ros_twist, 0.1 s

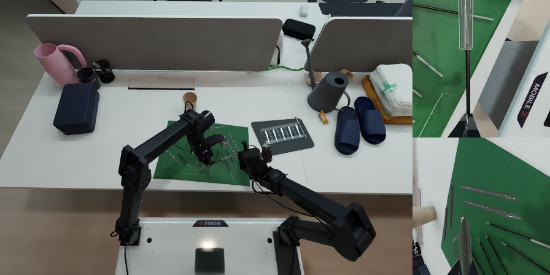R 307 -131 105, 74 23 -63, -59 -23 -77, 8. L 258 4 113, -32 -32 -89, -82 -38 43, 2. Camera -102 11 958, 49 0 -87, 0 -100 0

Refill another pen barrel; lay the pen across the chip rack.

right_twist: {linear: {x: 0.003, y: -0.001, z: 0.004}, angular: {x: -0.01, y: -0.01, z: -0.03}}
right_gripper: {position: 0.000}
left_twist: {linear: {x: 0.038, y: -0.069, z: 0.001}, angular: {x: 0.01, y: -0.01, z: 0.04}}
left_gripper: {position: 0.000}
